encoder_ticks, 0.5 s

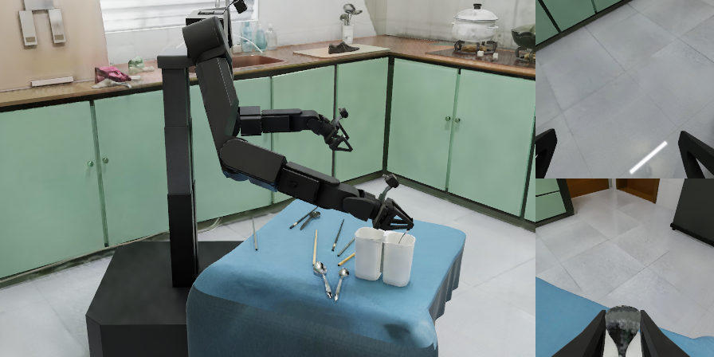R joints -19 35 3 -51 -31 13 6, 658 -511 176, 93 -10 -36, -11 -99 0, 26. L joints 6 -8 0 86 0 0 -36, 604 268 159, 82 9 -56, 0 -99 -15, 99. Torso joints 115. Base. Camera 261 -2027 856, 2 94 -34, 100 -2 0
1834,2441,2083,1463,1690,2192,2113,26,2111,1954,2045,3029,2044,2044,1636,99,115,0,0,2048

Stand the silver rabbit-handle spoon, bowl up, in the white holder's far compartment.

1828,2434,2091,1500,1698,2200,2083,23,2111,1954,2045,3029,2044,2044,1636,99,115,0,0,2048
